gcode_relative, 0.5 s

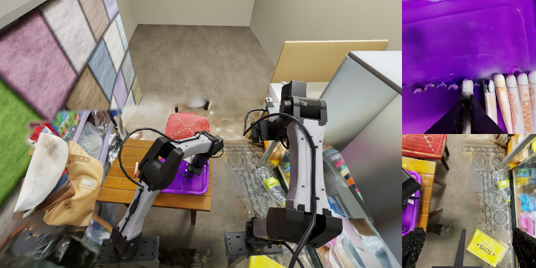R 276 -275 308, 43 0 -90, -1 -100 -1, 94. L 319 1 11, 8 38 -92, 95 -30 -4, 9. Camera -125 -19 810, 64 -4 -76, -5 -100 1

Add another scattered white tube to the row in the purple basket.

T2 G91 G1 X-0.9 Y0.7 Z-11.8 A0.0 B0.0 C0.0 S3.3
